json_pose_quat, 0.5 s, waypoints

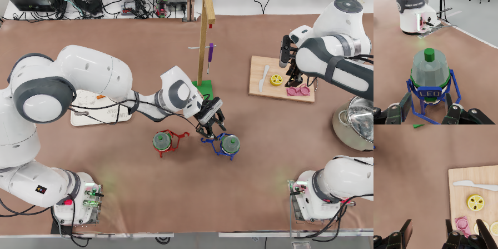R 395 -382 269, 0 2 -100, 98 -22 0, 50. L 210 -109 132, -51 -61 -61, -77 64 0, 50. Camera -92 24 1045, 36 1 -93, 0 -100 -1
{"right": {"position": [0.395, -0.382, 0.269], "rotation": [0.006, -0.780, -0.626, -0.007], "gripper": 0.050}, "left": {"position": [0.210, -0.109, 0.132], "rotation": [0.400, 0.380, -0.813, 0.188], "gripper": 0.050}}

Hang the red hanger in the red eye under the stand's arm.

{"right": {"position": [0.414, -0.453, 0.267], "rotation": [0.002, -0.832, -0.555, 0.000]}, "left": {"position": [0.224, -0.086, 0.166], "rotation": [0.396, 0.386, -0.814, 0.174], "gripper": 0.035}}
